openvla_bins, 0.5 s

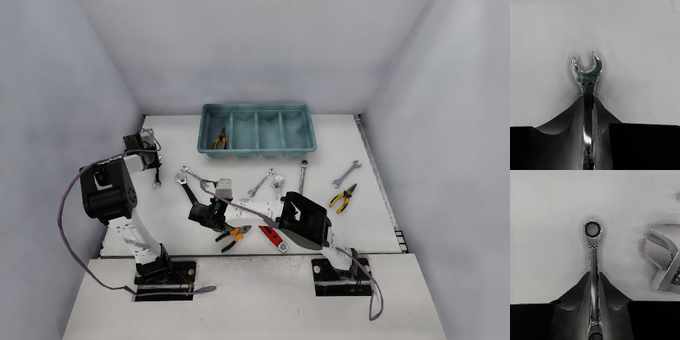R -116 163 879, -3 -19 98, 100 -3 2, 10. L -442 -35 997, -13 -19 97, 98 -15 10, 12. Camera 852, 1 -53 -85

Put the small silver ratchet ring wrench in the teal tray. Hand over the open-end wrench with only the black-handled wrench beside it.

128 122 121 128 128 128 0 128 123 120 128 128 128 0
